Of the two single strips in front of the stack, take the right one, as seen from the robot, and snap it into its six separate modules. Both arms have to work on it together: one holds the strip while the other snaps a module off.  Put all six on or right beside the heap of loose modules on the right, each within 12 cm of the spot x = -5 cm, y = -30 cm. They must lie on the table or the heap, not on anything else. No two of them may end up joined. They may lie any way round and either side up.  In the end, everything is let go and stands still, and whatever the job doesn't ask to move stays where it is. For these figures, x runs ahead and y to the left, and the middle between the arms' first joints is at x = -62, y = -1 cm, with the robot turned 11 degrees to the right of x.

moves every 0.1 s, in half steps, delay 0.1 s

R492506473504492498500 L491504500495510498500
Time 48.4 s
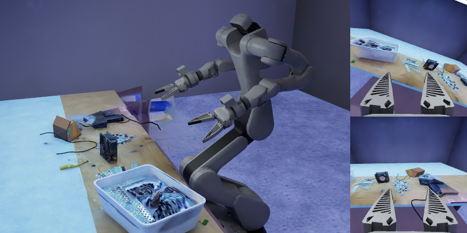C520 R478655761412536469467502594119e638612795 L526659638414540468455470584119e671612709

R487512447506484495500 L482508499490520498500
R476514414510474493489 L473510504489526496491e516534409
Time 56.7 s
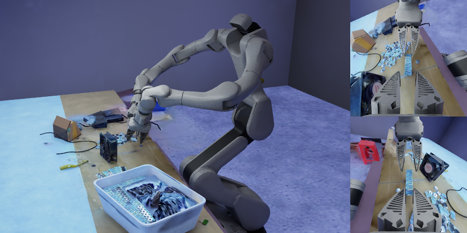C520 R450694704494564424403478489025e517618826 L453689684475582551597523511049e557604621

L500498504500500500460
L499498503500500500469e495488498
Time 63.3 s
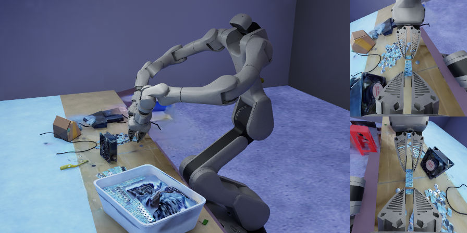C520 R449694703490577438403479490026e512617821 L453689685475582552597523511025e555596619

R444514541485502476490
R446520531486504480490
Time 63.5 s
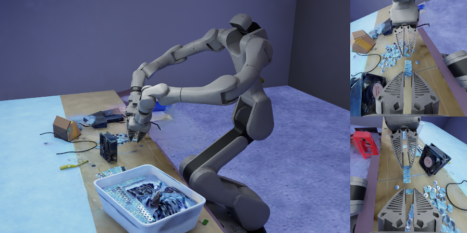C520 R446696707495576435401486491026e512618820 L453689685475582552597523511025e555596619

R457522517486504484490e492528458
R479518503491500491490e496524467
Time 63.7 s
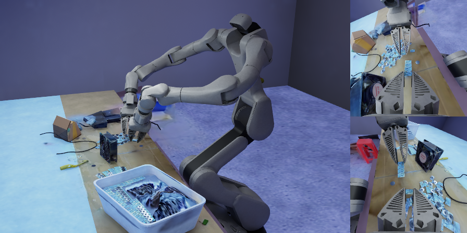C520 R440697710499573431401492493026e511619817 L453689685475582552597523511025e555596619

R498520501496500495490
R505510498498500496515
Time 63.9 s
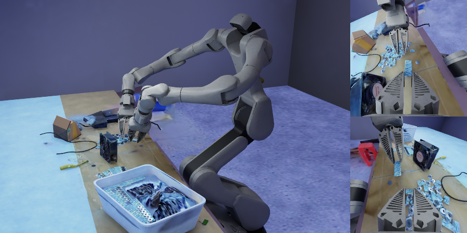C520 R438699711501571429400495493026e510621814 L453689685475582552597523511025e555596619

R504504500499500498515
R502500499500500500514
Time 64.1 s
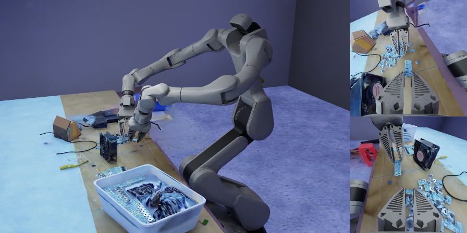C520 R438700711501571429400495494031e510622813 L453689685475582552597523511025e555596619

hold
hold
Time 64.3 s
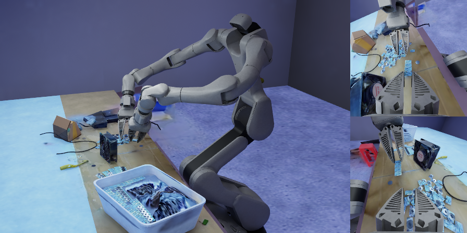C520 R439700710501570429400495493038e510622813 L453689685475582552597523511025e555596619

hold
R507486497493498503500
R515470493485496507500
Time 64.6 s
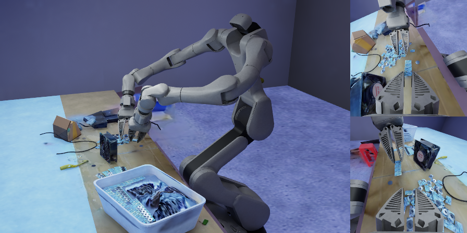C520 R439699710501570428400495493038e511622814 L453689685475582552597523511025e555596619

R529472482479492512508
R546482475477492513508
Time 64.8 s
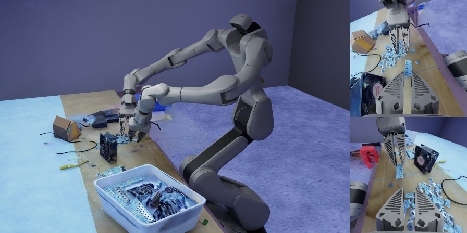C520 R440696709500565424401491492040e513622817 L453689685475582552597523511025e555596619

R552492465475492513508
R548498460475492513505
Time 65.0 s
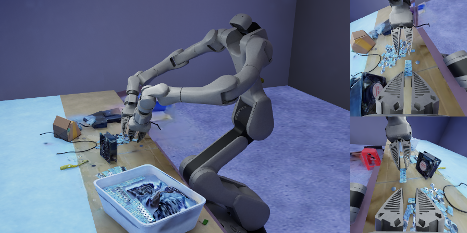C520 R444694706499559419401486491045e516624819 L453689685475582552597523511025e555596619

R536500464480494509505
R522500470485496507500
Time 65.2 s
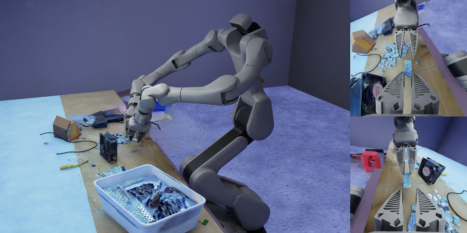C520 R449693702499552414402481489048e519626820 L453689685475582552597523511025e555596619

R509496476494498505500
R503496479
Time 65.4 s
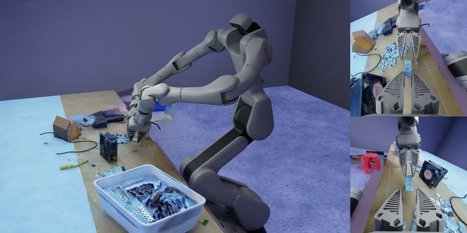C520 R450693699499548412403479489050e520628820 L453689685475582552597523511025e555596619

R503496488
R500498496
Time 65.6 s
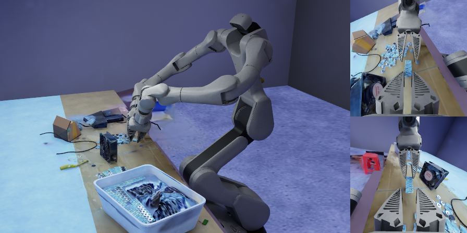C520 R451693697499548412403478489050e520628819 L453689685475582552597523511025e555596619

Re502506495
Re502506495
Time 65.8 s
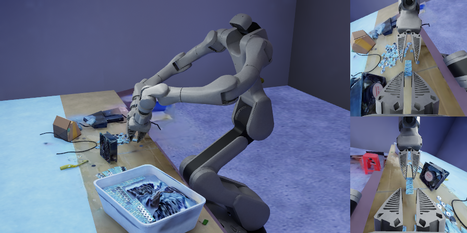C520 R450692697499548412403478489050e520628819 L453689685475582552597523511025e555596619

R506508499
R504508500
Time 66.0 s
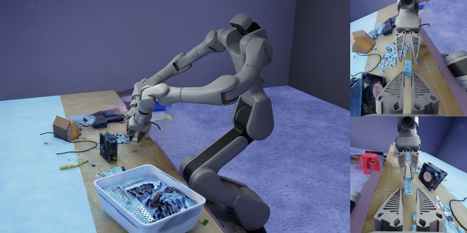C520 R450692697498548412403477490050e520629819 L453689685475582552597523511025e555596619

hold
hold
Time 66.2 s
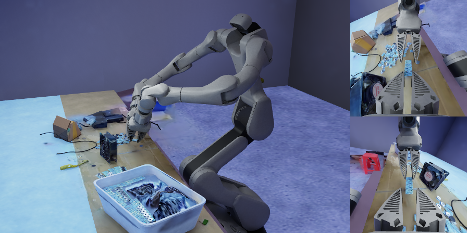C520 R451692697499548412403478489050e521629819 L453689685475582552597523511025e555596619

hold
hold
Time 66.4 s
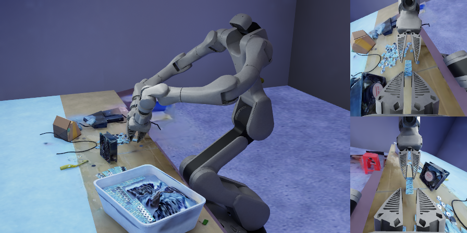C520 R451692697499548412403478489050e521629819 L453689685475582552597523511025e555596619

hold
hold
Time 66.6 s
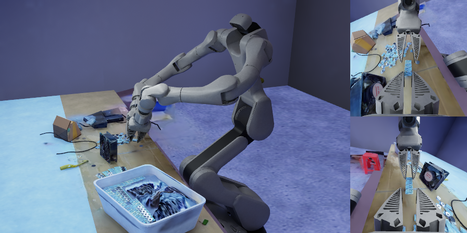C520 R451692697499548412403478489050e520629818 L453689685475582552597523511025e555596619

hold
R500500500500500500484
R498502501500500500484
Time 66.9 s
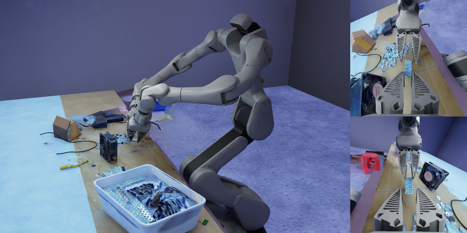C520 R451692697499548412403477489046e520629818 L453689685475582552597523511025e555596619

R498502501500500500460
R500500500500500500467
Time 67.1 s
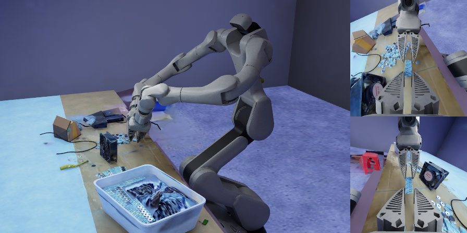C520 R450693697499548412403478489029e520629818 L453689685475582552597523511025e555596619

R500498500498500501475
R500498500498500501475
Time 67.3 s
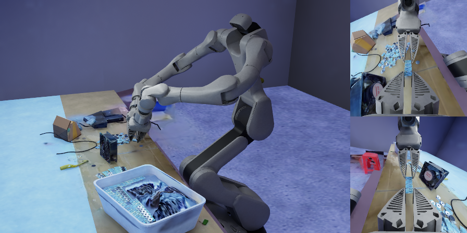C520 R450693697499548412403478489026e520629818 L453689685475582552597523511025e555596619

R500498500500498500475
R499498498514502502490
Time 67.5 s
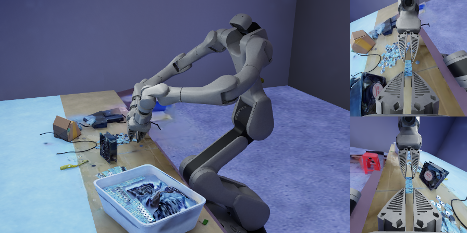C520 R450693697499548412403478489026e520629818 L453689685475582552597523511025e555596619

R499496498528506503490
R502496499535508504490
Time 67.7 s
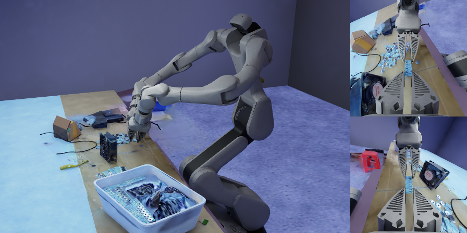C520 R450693697497553415403478489026e520627819 L453689685475582551597523511025e555596619

R501496502536508506490
R500496504536508506490
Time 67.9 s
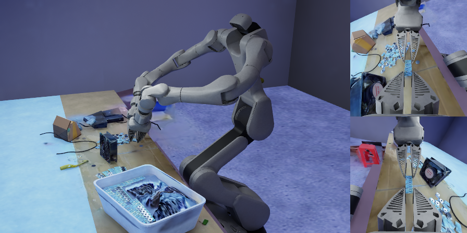C520 R450693697494563423403478489026e518624821 L453689685475582551597523511025e555596619

R499496507535508504490
R494502516519506498490
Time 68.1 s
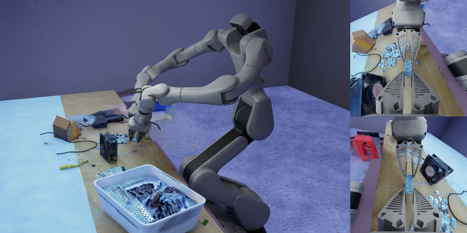C520 R451693697491572431403478489026e515622820 L453689685475582551597523511025e555596619

R493506523503504492490
R491524533493502484490
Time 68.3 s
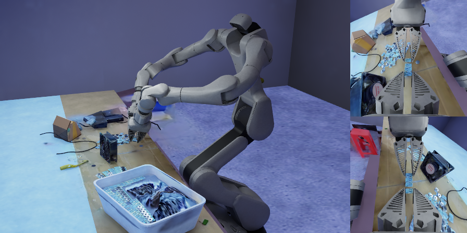C520 R450693699491576435403479490026e513621819 L453689685475582551597523511025e555596619

R491536542487502477490
R493542532490504478490
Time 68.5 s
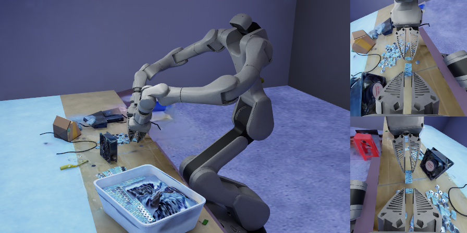C520 R449695703495574433402485491026e514621819 L453689685475582551597523511025e555596619

R497538517492504482490
R503524503495502489490
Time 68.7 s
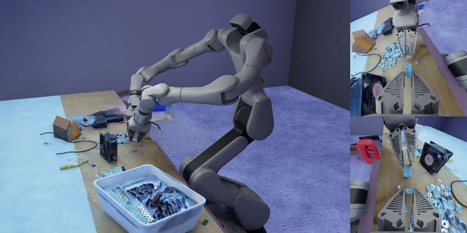C520 R448699706499572431401492493026e514622819 L453689685475582551597523511025e555596619

R504516500497500493490
R506506495497498497515e505512491
